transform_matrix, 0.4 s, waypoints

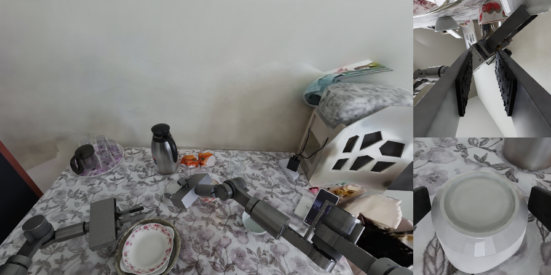R 631 145 64, 49 65 -58, 80 -61 0, 93. L 488 256 102, 35 -94 -2, 93 34 16, 20. Base. Camera 56 1 798, 80 0 -61, 0 -100 0
right matrix: 0.349 0.796 0.495 0.631 0.457 -0.606 0.651 0.145 0.818 -0.001 -0.576 0.064; gripper: 0.093
left matrix: 0.139 0.927 0.348 0.488 0.078 0.340 -0.937 0.256 -0.987 0.158 -0.025 0.102; gripper: 0.020
base: 0.000 0.000 0.000

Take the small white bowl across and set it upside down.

right matrix: 0.344 0.800 0.492 0.633 0.469 -0.600 0.648 0.143 0.814 0.008 -0.581 0.064; gripper: 0.077
left matrix: 0.140 0.927 0.348 0.489 0.077 0.340 -0.937 0.256 -0.987 0.158 -0.024 0.102
